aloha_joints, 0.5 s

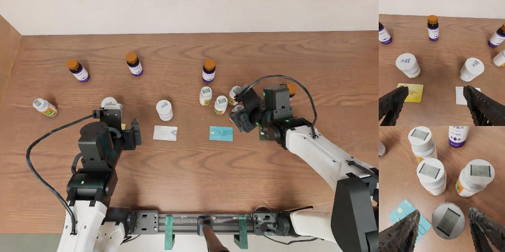R joints 13 91 45 -7 -18 -19, 363 -119 83, 51 42 -75, 61 -79 -3, 63. L joints -2 48 31 -19 0 -1, 288 248 174, 81 0 -58, 0 -100 0, 70. Camera 63 39 788, 33 2 -94, 0 -100 -2
[-0.028, 0.832, 0.534, -0.326, -0.001, -0.018, 0.74, 0.219, 1.582, 0.789, -0.114, -0.321, -0.328, 0.67]

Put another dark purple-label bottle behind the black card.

[-0.028, 0.832, 0.534, -0.326, -0.001, -0.018, 0.74, 0.368, 1.912, 1.412, -0.300, -0.088, -0.071, 0.74]
